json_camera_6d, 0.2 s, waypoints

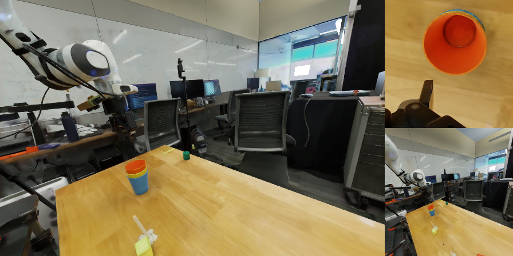R -250 50 543, 22 95 21, -77 3 63, 87. Camera 381, -10 -96 -28
{"arm": {"position": [-0.250, 0.050, 0.543], "rotation": [-0.595, 0.302, -0.745, -0.774, 0.035, 0.632], "gripper": 0.087}}

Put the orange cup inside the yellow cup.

{"arm": {"position": [-0.253, 0.054, 0.539], "rotation": [-0.591, 0.275, -0.758, -0.784, 0.027, 0.620], "gripper": 0.088}}
